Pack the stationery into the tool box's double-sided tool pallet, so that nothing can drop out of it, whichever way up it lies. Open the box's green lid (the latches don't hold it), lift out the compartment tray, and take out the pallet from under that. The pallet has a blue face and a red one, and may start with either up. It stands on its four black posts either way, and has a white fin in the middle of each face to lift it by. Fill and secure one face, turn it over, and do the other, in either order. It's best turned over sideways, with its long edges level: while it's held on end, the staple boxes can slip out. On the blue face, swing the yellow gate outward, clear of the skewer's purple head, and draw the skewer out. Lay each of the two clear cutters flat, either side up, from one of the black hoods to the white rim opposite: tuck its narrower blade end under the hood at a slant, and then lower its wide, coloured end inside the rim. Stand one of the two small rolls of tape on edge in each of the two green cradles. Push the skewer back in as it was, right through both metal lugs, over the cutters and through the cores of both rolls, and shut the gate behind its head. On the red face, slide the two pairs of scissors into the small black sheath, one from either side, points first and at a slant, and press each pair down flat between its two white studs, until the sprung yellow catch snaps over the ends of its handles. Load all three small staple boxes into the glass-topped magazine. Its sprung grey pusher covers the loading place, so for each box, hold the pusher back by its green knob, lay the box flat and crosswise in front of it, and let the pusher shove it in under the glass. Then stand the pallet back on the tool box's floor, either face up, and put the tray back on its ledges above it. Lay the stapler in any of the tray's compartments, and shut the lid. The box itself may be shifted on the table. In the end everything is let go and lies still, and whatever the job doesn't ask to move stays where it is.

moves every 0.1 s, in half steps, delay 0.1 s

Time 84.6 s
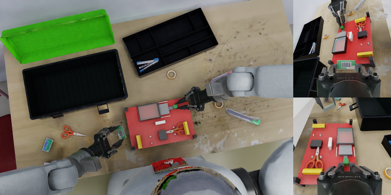C578 R526821307434574488481499598014e631695301 L478808282556567549527541413051e376692228

R539506507 L603486561481508495490
R539506507 L599494562473508505490
R539506507 L596502566465508512490e561540627
R528506503 L599504569461508515490e583538637
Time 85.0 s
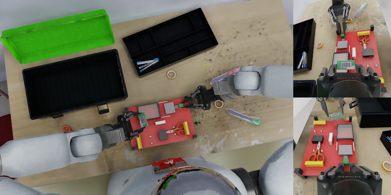C578 R532821308434574488481499598014e634694299 L498807293557576532522523405051e384699252

R516506501e508502489 L595512570458504519490
R510504500 L561522556475502514490
R508504499 L524534539493500507490
R508506499 L496540511495498505490e529490534
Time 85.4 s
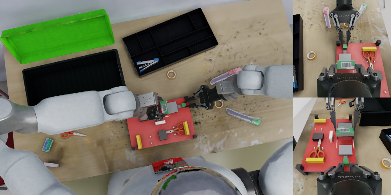C578 R534821309434574488481499598014e635694297 L515810304550586512518503402051e401704275

R506506499 L504526503495500503490e526480535
R506504499 L498512510
R508504499 L495506505
R508506499 L496502501
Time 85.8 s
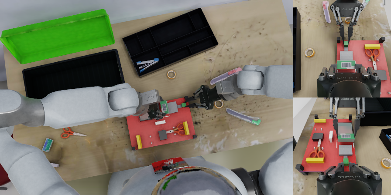C578 R534821309434574488481499598014e635694297 L516814305548587509518501402051e405703280

R506506499
R506504499
R506504499
R506506499
R506506499
R506504499
R508504499
R506506499
R506506499
R506504499
R508504499
R506506499
R506506499
R506504499
R508504499
R506506499
R506506499
R506504499
R506504499
R506506499
R506506499
R506504499
R508504499 L500504500
R506506499 L500510498
R506506499 L501512496
R506504499 L501508496e513478519
R506504499 L500508498e516472523
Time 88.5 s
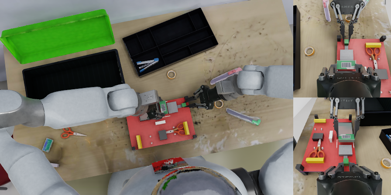C578 R534821309434574488481499598014e635694297 L515816305548587509518501402051e405704280

R506506499 L498510502
R506506499 L498514498
R506504499 L503508496
R508504499 L503508496e512486514
